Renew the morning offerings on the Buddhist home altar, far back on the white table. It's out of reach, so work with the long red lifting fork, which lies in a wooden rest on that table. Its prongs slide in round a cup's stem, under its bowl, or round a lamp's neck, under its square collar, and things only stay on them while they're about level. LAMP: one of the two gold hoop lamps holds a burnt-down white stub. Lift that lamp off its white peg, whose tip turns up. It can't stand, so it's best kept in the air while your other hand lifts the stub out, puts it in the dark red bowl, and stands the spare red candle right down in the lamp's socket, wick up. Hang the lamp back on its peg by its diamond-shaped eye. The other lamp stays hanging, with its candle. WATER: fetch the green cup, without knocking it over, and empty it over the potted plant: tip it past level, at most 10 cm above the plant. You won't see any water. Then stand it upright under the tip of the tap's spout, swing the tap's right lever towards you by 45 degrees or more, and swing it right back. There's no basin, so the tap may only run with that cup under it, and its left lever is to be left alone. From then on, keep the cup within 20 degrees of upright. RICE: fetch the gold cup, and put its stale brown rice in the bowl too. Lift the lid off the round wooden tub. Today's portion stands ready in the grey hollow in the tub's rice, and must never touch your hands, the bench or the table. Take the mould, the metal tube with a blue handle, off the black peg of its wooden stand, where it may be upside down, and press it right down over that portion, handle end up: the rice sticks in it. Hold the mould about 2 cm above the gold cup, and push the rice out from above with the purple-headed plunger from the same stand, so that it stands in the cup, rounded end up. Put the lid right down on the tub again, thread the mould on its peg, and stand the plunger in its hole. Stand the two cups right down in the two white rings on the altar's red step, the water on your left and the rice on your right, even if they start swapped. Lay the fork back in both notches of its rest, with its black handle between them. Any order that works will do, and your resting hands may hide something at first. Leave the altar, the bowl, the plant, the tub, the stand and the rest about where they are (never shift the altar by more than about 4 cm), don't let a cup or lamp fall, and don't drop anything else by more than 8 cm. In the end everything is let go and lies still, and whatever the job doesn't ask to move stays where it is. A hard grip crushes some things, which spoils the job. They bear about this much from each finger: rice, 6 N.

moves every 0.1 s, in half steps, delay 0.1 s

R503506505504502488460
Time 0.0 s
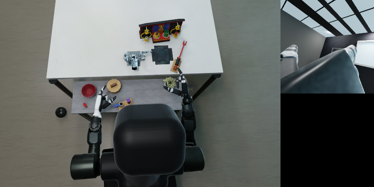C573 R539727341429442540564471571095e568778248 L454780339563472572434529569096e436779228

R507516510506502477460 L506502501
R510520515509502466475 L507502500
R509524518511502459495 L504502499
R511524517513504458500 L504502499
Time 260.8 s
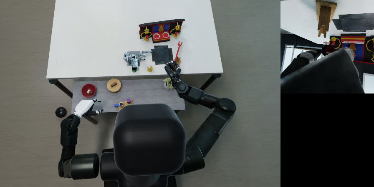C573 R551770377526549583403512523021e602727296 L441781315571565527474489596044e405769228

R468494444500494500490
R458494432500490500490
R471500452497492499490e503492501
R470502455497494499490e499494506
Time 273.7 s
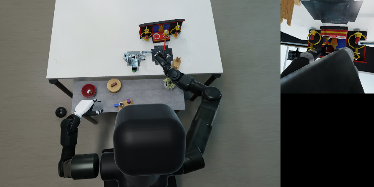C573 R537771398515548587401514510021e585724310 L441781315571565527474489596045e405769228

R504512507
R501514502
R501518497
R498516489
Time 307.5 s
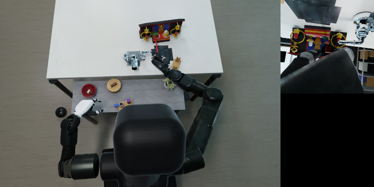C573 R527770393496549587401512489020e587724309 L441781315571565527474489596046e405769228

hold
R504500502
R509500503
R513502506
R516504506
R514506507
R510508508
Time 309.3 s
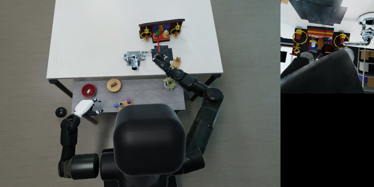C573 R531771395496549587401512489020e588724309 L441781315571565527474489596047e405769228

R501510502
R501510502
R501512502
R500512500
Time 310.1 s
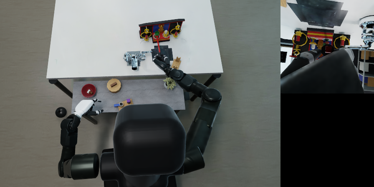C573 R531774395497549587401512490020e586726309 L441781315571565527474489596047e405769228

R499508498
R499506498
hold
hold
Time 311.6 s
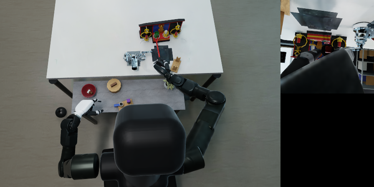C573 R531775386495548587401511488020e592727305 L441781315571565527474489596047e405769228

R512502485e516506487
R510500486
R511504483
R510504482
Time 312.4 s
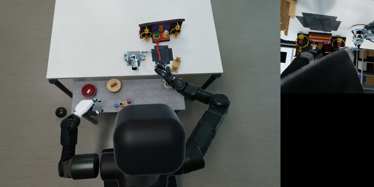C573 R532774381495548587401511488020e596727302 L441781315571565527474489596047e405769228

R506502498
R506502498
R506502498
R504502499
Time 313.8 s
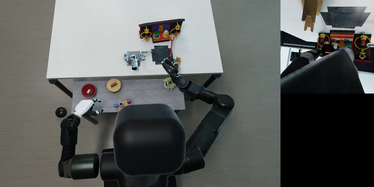C573 R549769386519549585402512515020e599724301 L441781315571565527474489596047e405769228

R554514520500526500490
R537524516500518500490
R527534511498514501490
R521530510499512503490
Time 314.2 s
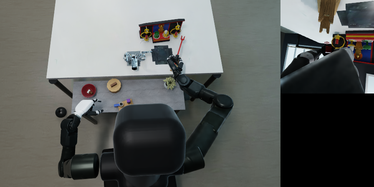C573 R559772390532548581405514529020e598726301 L441781315571565527474489596047e405769228

R509520506501508504490
R501518502
R497520499
R496520501
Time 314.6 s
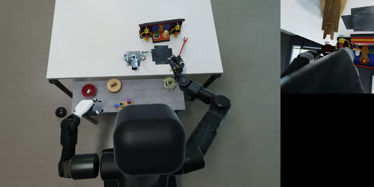C573 R561776391535549580406513533020e597728301 L441781315571565527474489596047e405769228

R496518501
R496516501
R493518500501498502490
R493518500
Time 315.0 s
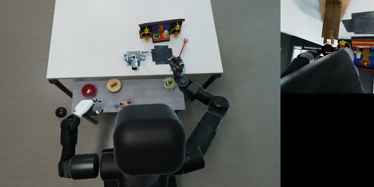C573 R561779391535549580407513534020e596730300 L441781315571565527474489596047e405769228

R493512500
R494506499
R494500502
R497500502
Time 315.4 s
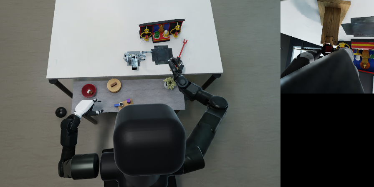C573 R561781391535549580407513533020e595731300 L441781315571565527474489596047e405769228

R495498503
R495498503
R496500501
hold
hold
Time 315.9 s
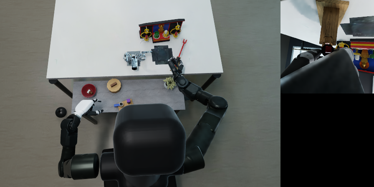C573 R560780391535549580406512533020e595732300 L441781315571565527474489596047e405769228

hold
R503506501499498498490
R506512501
R507514500
R504510499
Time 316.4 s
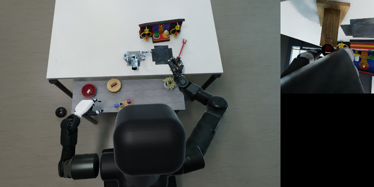C573 R561782391534549580406513532020e595732300 L441781315571565527474489596047e405769228

R502514499
R500516500
R499518498
R498514497
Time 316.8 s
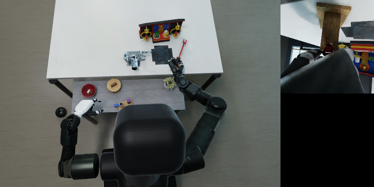C573 R561784391534549581406513532020e594733300 L441781315571565527474489596047e405769228

R501508497
hold
R502502499498500501532
R502502499498500501532
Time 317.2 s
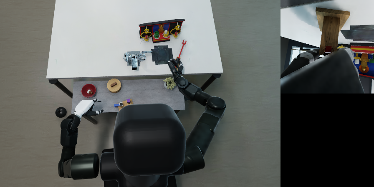C573 R561785391534549580406513532021e594734300 L441781315571565527474489596047e405769228

R502502499500500500519
R502502499500500500505
hold
hold
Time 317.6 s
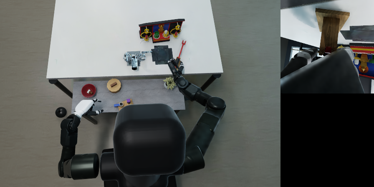C573 R561785391533549580406512532038e594733300 L441781315571565527474489596047e405769228

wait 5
R496482483
R491464465500502500500
R488450456
R488442456
R489428457502500499517
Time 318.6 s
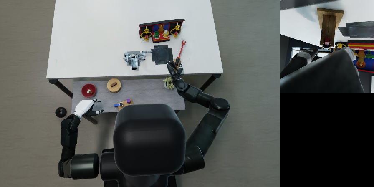C573 R557778383534550580406512532038e598730298 L441781315571565527474489596047e405769228

R490416459502500499517
R493416467502500499510
R494422473
R498450487
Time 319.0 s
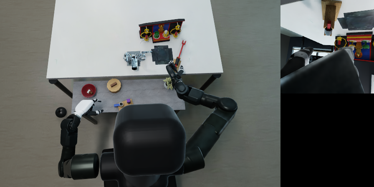C573 R555765375533550580406511532053e603724297 L441781315571565527474489596047e405769228

R501476497
R503492501
R503498501
hold
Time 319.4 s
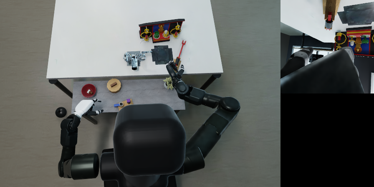C573 R554762375533549580406511532053e604722297 L441781315571565527474489596047e405769228

hold
hold
hold
hold
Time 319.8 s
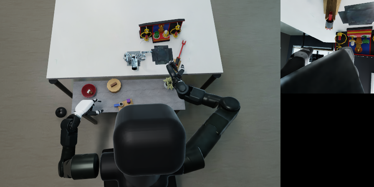C573 R555762375534549580406512532053e604722297 L441781315571565527474489596047e405769228

hold
hold
hold
hold
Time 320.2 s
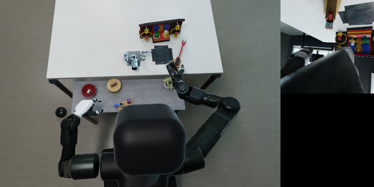C573 R555762375534549580406512532053e604722297 L441781315571565527474489596047e405769228

hold
hold
hold
hold
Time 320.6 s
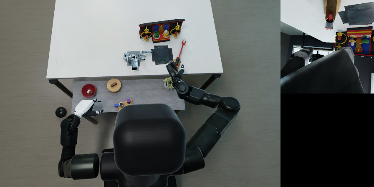C573 R555762375534549580406512532053e604722297 L441781315571565527474489596047e405769228

hold
hold
hold
hold
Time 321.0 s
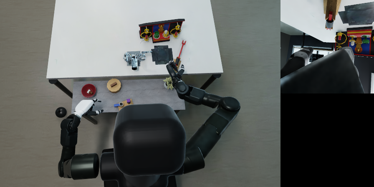C573 R555762375534549580406512532053e604722297 L441781315571565527474489596047e405769228

done
